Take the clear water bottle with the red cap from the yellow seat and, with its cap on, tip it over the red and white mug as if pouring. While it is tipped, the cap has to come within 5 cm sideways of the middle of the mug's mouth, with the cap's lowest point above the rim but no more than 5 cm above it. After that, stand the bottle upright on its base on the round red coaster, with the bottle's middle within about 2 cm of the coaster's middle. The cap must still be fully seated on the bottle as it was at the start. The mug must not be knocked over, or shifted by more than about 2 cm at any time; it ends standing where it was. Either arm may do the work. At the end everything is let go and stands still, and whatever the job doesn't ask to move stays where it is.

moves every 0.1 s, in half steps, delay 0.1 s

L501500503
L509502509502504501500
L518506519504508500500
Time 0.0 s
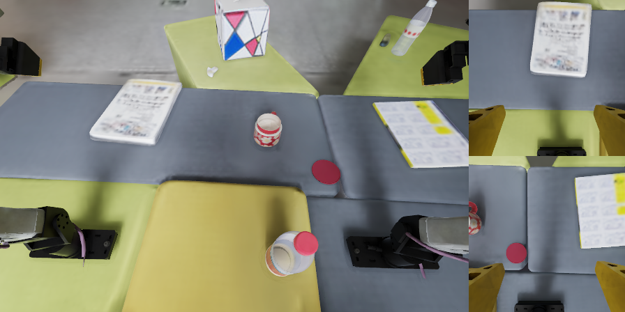C557 R610567339501589545600503491094 L389565341503586551600501491094

L532510532508514501500
L547516543511518500500
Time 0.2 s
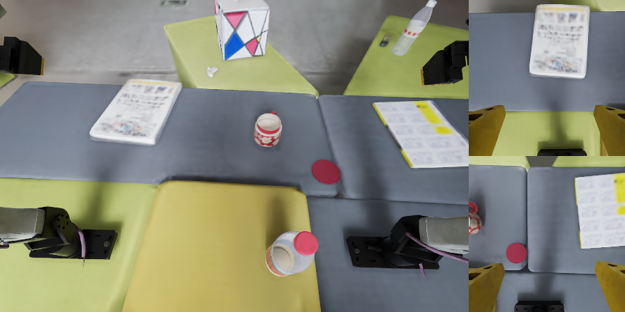C557 R610567339501589545600503491094 L391566343505585552599502488094

L562518552513522501500
L574518559517524501500
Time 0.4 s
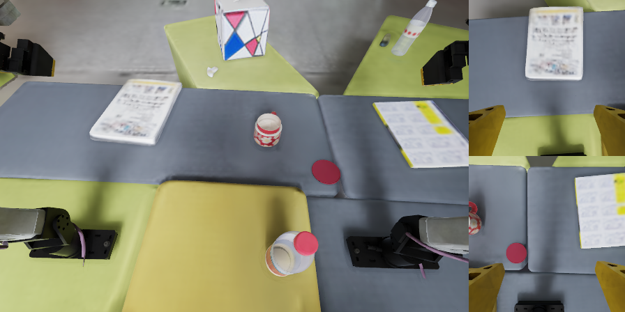C557 R610567339501589545600503491094 L396568346508584553598503481094

L588518563522528499500
L602522565523530497500
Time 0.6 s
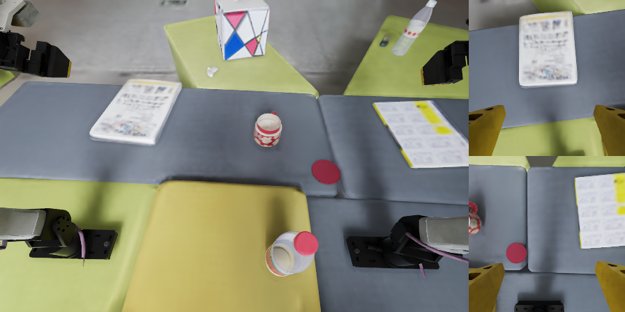C557 R610567339501589545600503491094 L403570351513582556596504473094

L619522562527532494500
L637518556530534491500
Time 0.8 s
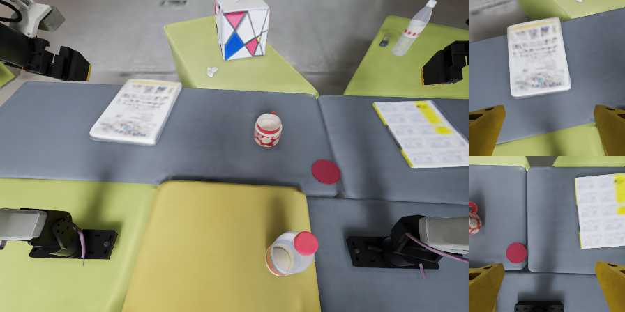C557 R610567339501589545600503491094 L412573355519580557593504463094

L653520546531538490500
L664518531534538487500
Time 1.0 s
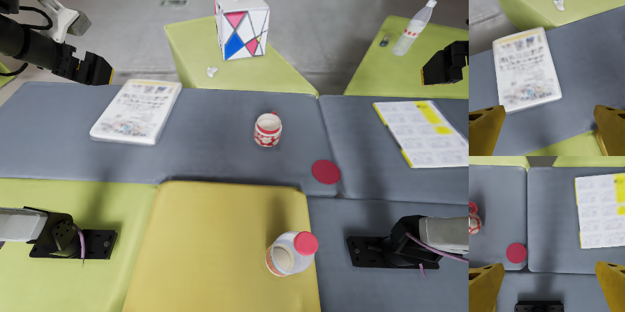C557 R610567339501589545600503491094 L424576357527576559588505453094

L673518515533540484500
L680516494533542480500
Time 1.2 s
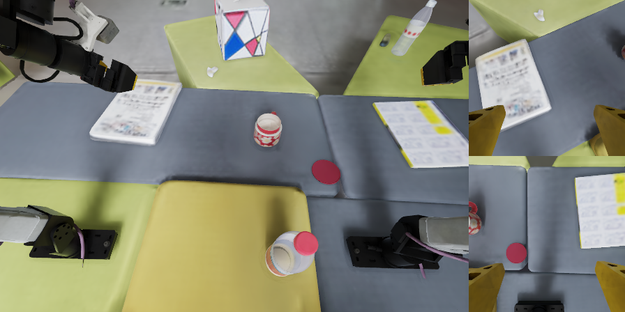C557 R610567339501589545600503491094 L439580358537572559581506442094

L684510474533542475500
L683510452533542471500
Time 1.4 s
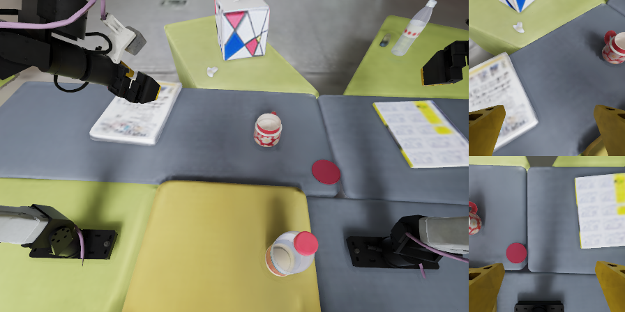C557 R610567339501589545600503491094 L454583355548567557573507432094

L679508431531542470500
L669506411528544466500
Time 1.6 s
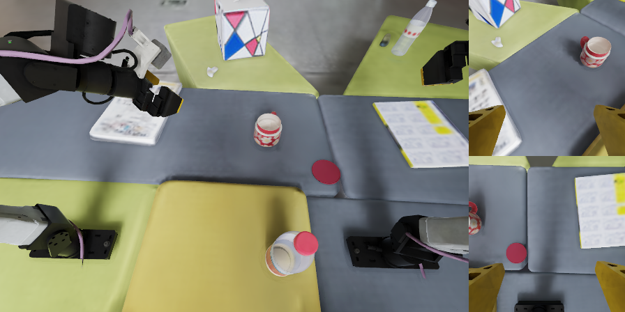C557 R610567339501589545600503491094 L469587348559561553563507422094

L657500392525544463500
L642498377522542460500
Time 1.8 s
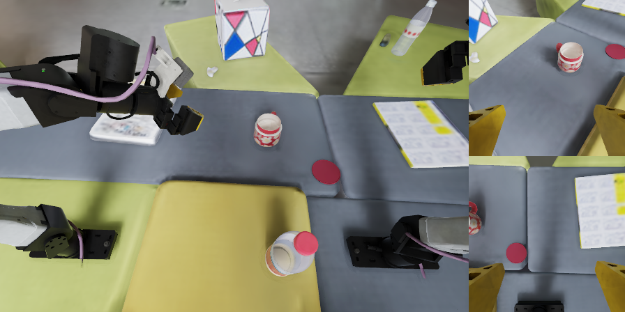C557 R610567339501589545600503491094 L482590338570554547551508414094

L623494364518542460500
L606490354514540458500
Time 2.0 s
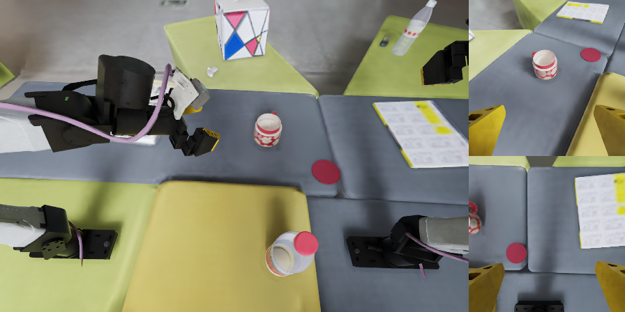C557 R610567339501589545600503491094 L493593326579548538539507408094

L585486352511538459500
L566486350510538458500
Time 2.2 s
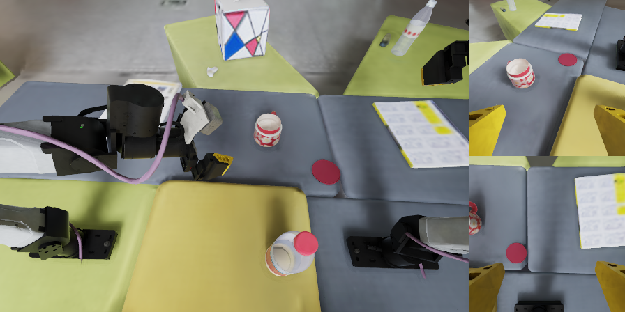C557 R610567339501589545600503491094 L500594313587541528528507404094

L549484355504536460500
L532482363502532461500
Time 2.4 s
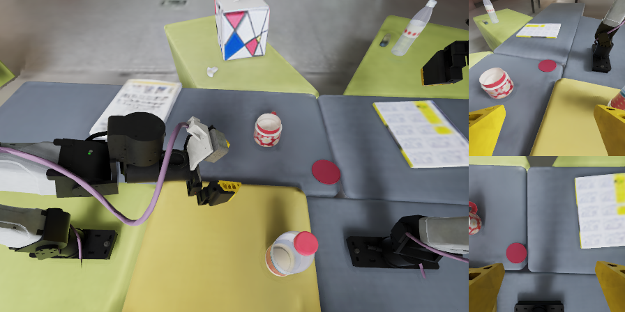C557 R610567339501589545600503491094 L505596299592534518516507402094

L519478373500530465500
L508478383497528466500
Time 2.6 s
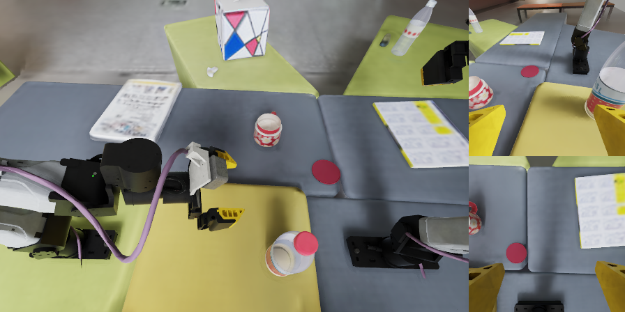C557 R610567339501589545600503491094 L507596288596528508507506400094

L499478399496524470500
L494480414496520474500
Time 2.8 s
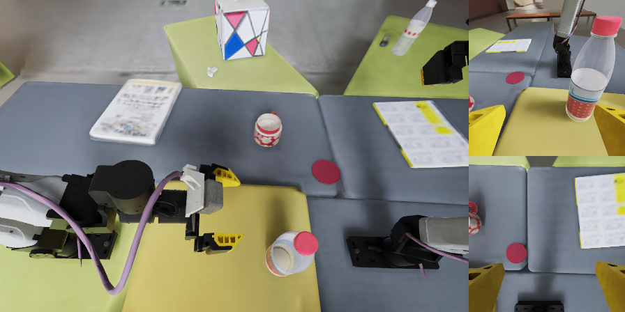C557 R610567339501589545600503491094 L507596278598522500499505400094

L491480432497516477500
L491482450495510481500
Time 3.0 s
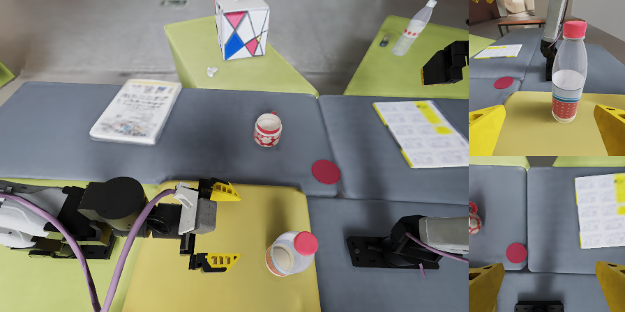C557 R610567339501589545600503491094 L507595271598518494493505400094

L494484469496506485500
L498486486496502489500
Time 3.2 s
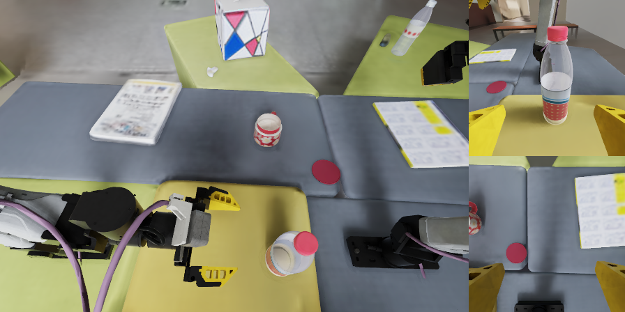C557 R610567339501589545600503491094 L506595268599515492491504401094

L500490496497500492500
L500494500
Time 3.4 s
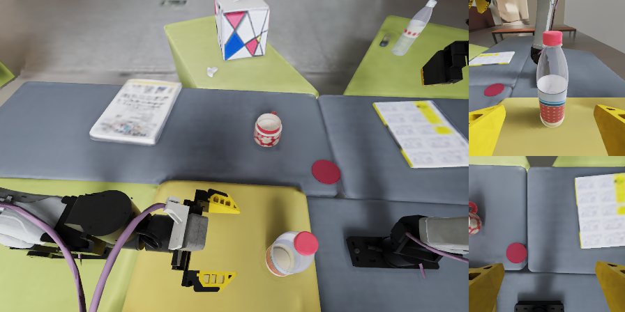C557 R610567339501589545600503491094 L506594268599513491491504401094

hold
hold
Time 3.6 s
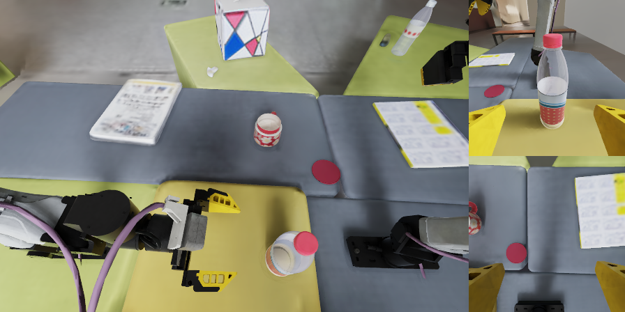C557 R610567339501589545600503491094 L506593268599512491491504401094

hold
hold
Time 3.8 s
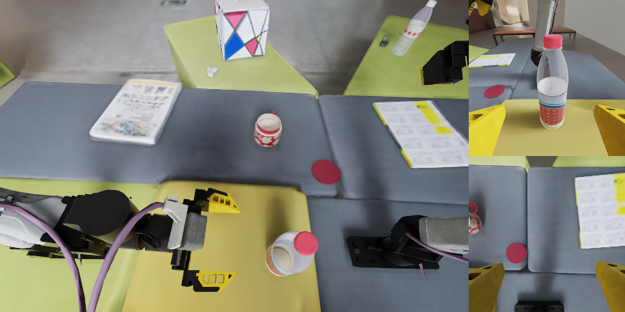C557 R610567339501589545600503491094 L506593268599512491491504400094

hold
hold
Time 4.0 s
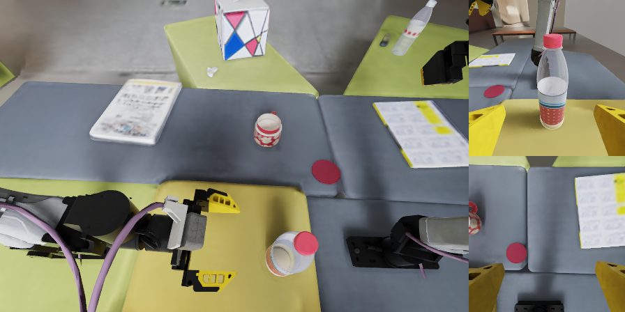C557 R610567339501589545600503491094 L506594268599511491491503400094

hold
hold
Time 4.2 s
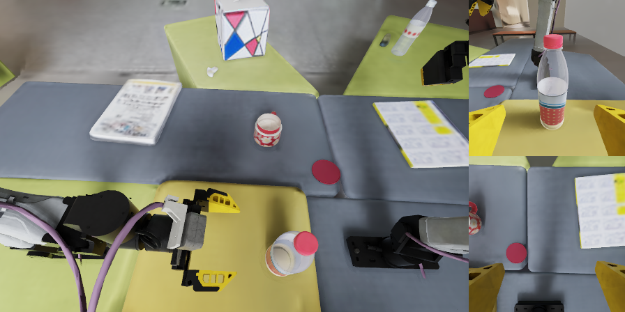C557 R610567339501589545600503491094 L506593268599511491491503400094

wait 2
L528512491
L555520485
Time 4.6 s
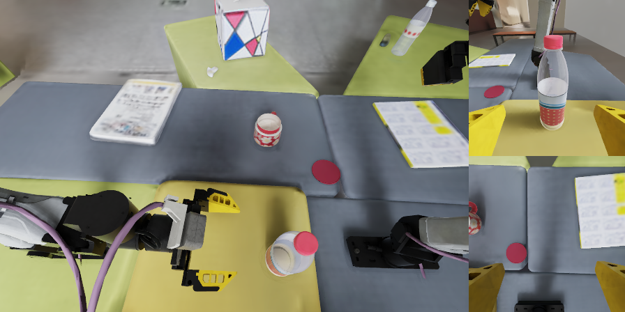C557 R610567339501589545600503491094 L507594268599511492491503400094

L557516486
L566498490501500494500
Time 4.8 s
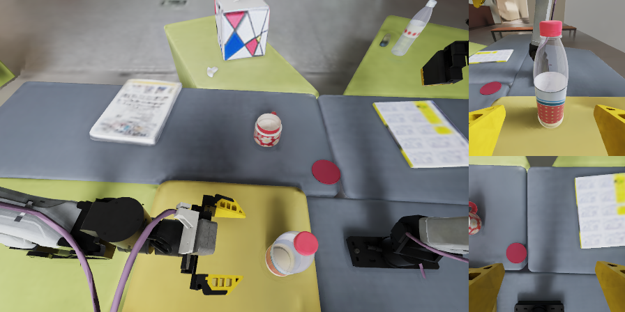C557 R610567339501589545600503491094 L511601266598517491490503401094

L571480492499498487500
L580482492499498487500
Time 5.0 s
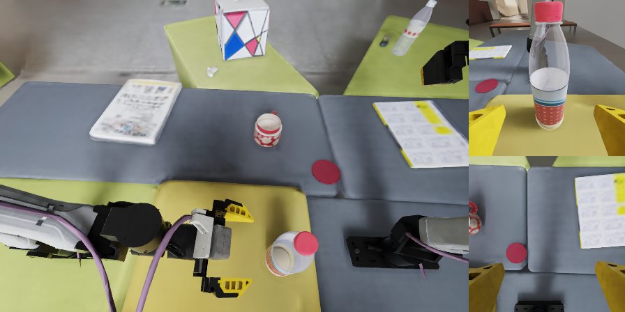C557 R610567339501589545600503491094 L516602265598516491491503400094

L565488492500500491500
L554486497500500491500
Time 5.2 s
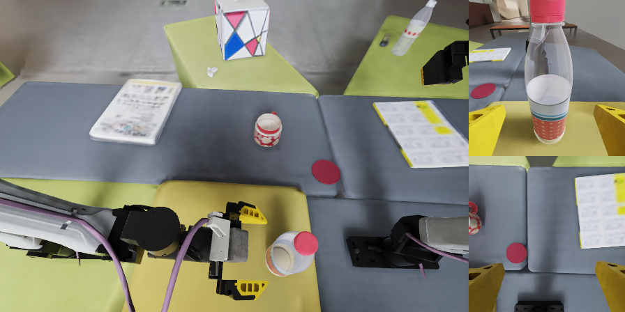C557 R610567339501589545600503491094 L521604265598516491491503400094

L547482499500500491500
L545482498500500491500
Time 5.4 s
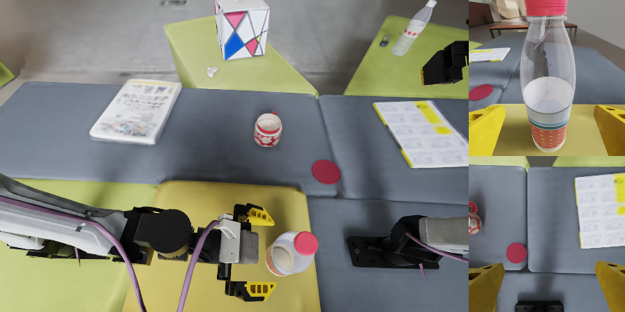C557 R610567339501589545600503491094 L525604264599515491491503400094

L538486499499500493500
L533486499501500494500
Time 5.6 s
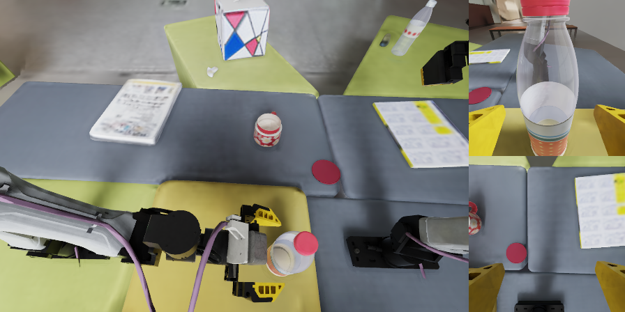C557 R610567339501589545600503491094 L527604264599514491491503400094

L529486500501500494500
L529486500
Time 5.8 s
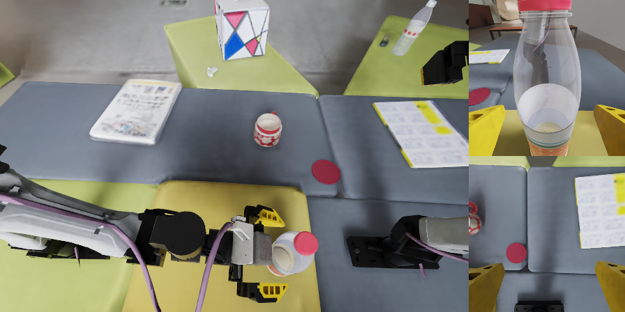C557 R610567339501589545600503491094 L529605264599514491491503400094

L528486501
L529488500
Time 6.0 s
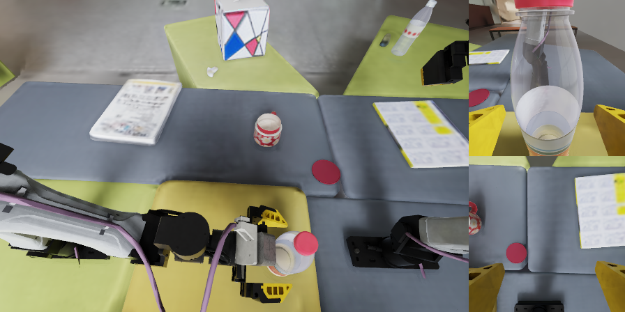C557 R610567339501589545600503491094 L530605264599514491491503400094

L523486502
L517484501
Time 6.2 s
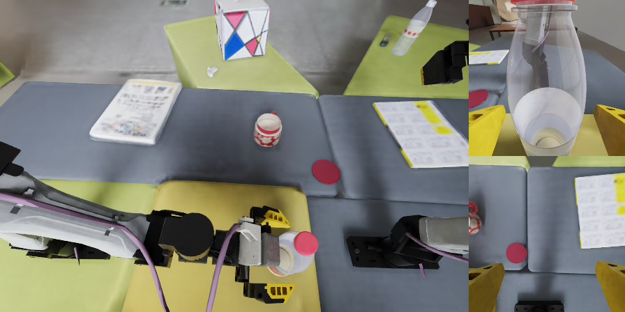C557 R610567339501589545600503491094 L531606264599514491491503400094

L513484501
L513482501
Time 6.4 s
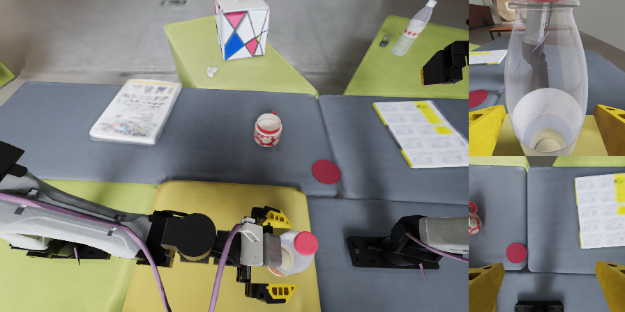C557 R610567339501589545600503491094 L532606264599514491491503400094

L512482503
L512482503
L510486502
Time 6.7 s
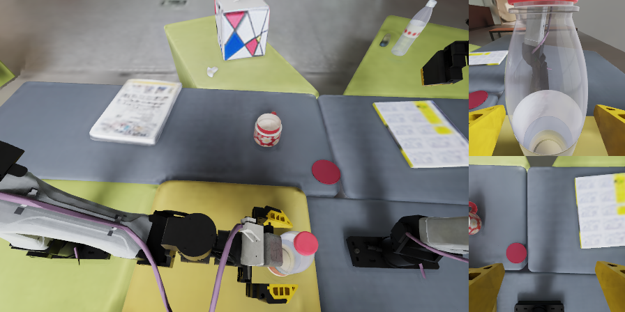C557 R610567339501589545600503491094 L532604264599512491491503400094

L506494501
hold
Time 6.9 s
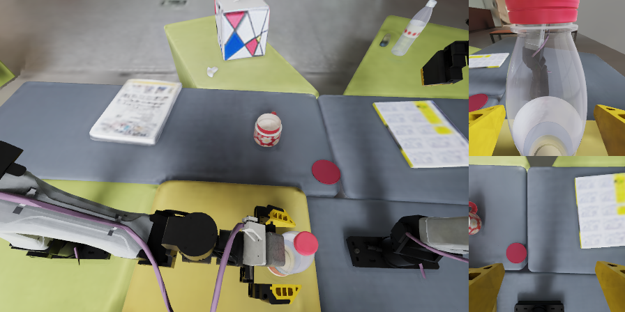C557 R610567339501589545600503491094 L533603263599511491491503400094

hold
hold
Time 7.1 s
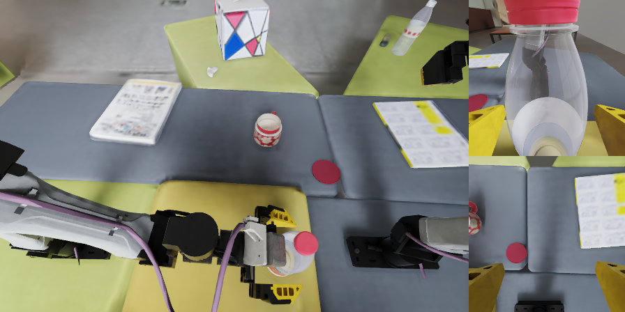C557 R610567339501589545600503491094 L533604263599511491491503400094

hold
hold
L500500500500500500460
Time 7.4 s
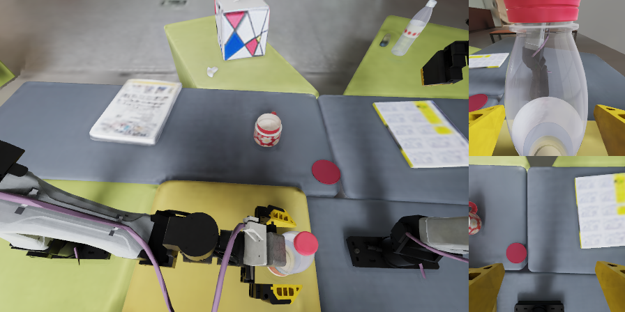C557 R610567339501589545600503491094 L533604263599511491491503400094

L500500500500500500460
L500500500500500500460
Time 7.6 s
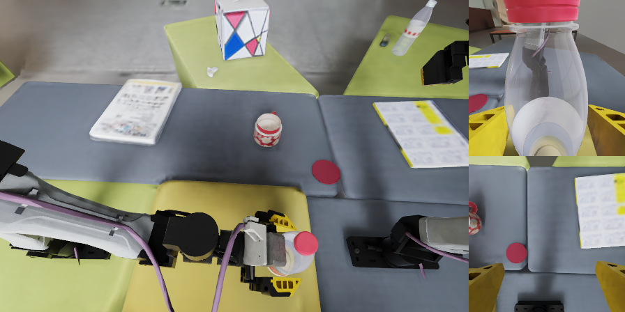C557 R610567339501589545600503491094 L533604264599511492491504400065

L498500499500500500460
L498500499500500500460
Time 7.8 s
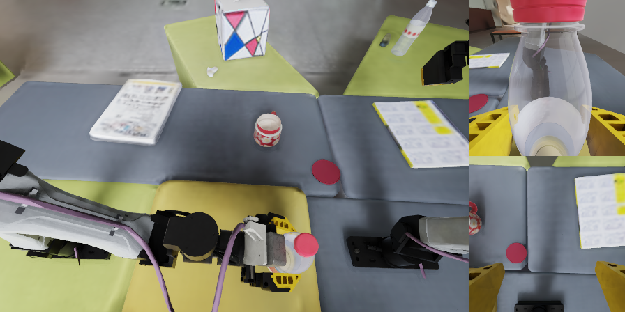C557 R610567339501589545600503491094 L533604264599511492491504400065

L500500500500500500460
L499468508
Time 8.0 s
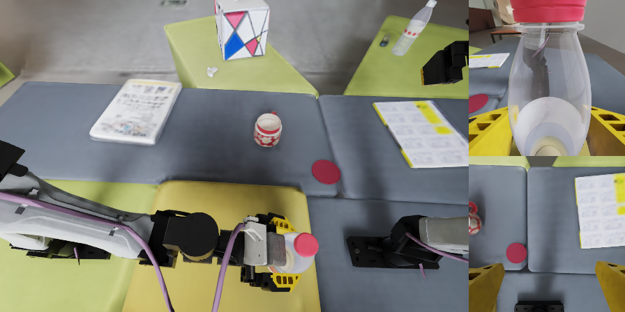C557 R610567339501589545600503491094 L533604264599511492491504400065

L499434513
L500410530
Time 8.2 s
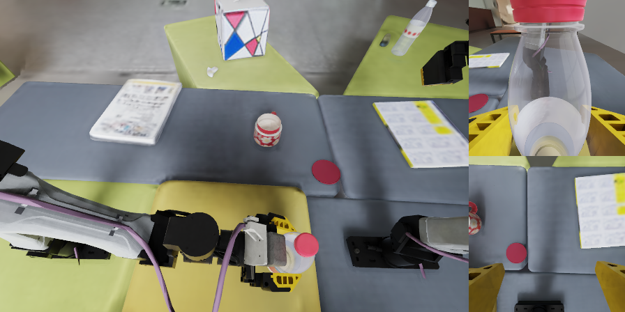C557 R610567339501589545600503491094 L534603264599513492491504400065

L497384547
L497392540500500491490
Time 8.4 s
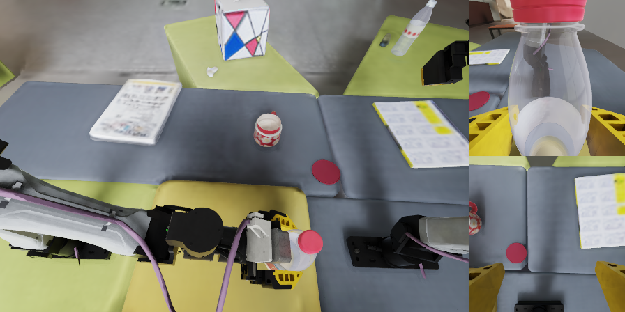C557 R610567339501589545600503491094 L533601267598518493492503400065

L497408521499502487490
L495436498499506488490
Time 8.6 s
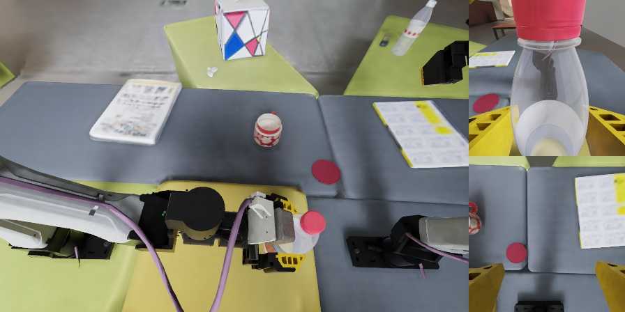C557 R610567339501589545600503491094 L534595272599517495494503400065

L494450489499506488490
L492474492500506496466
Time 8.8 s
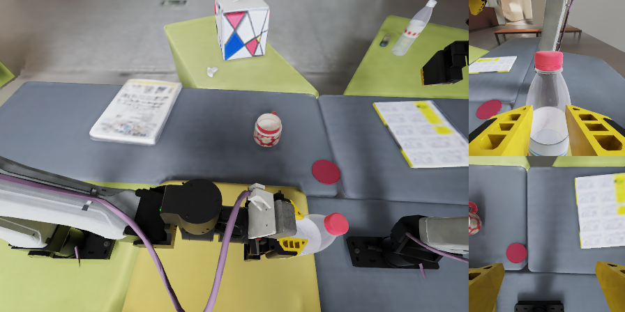C557 R610567339501589545600503491094 L534591271599513494493504400024

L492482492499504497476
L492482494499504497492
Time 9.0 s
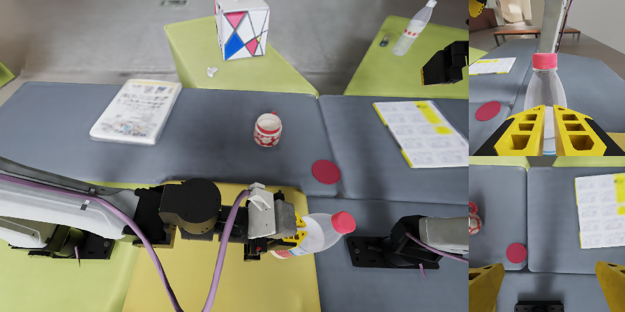C557 R610567339501589545600503491094 L534591271599513493492503400000

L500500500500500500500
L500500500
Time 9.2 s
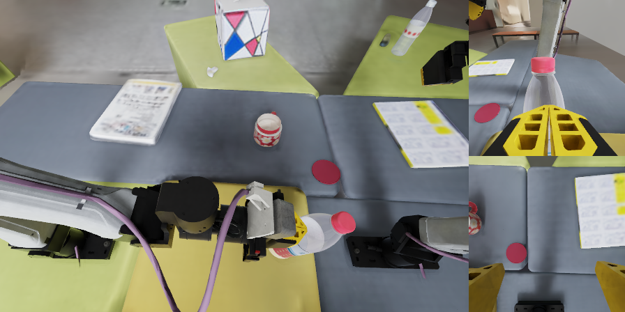C557 R610567339501589545600503491094 L534588270599511492492503400000

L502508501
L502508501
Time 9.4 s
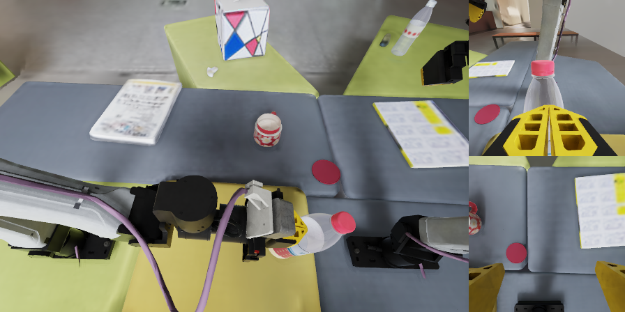C557 R610567339501589545600503491094 L534589270599511492492503400000

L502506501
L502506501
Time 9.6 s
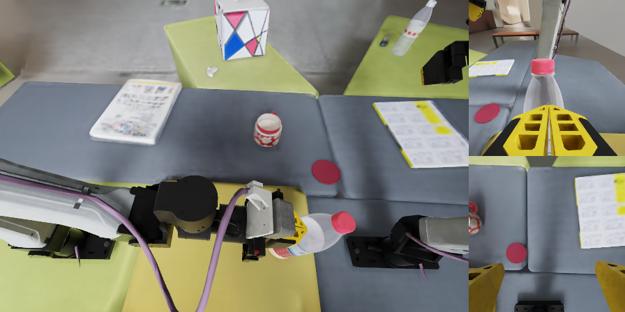C557 R610567339501589545600503491094 L534589270599512492492503400000

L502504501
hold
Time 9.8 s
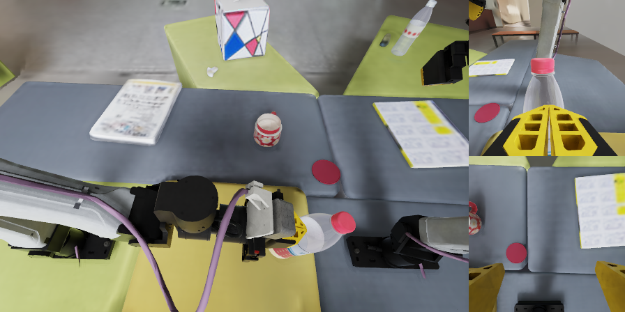C557 R610567339501589545600503491094 L534589270599512492492503400000

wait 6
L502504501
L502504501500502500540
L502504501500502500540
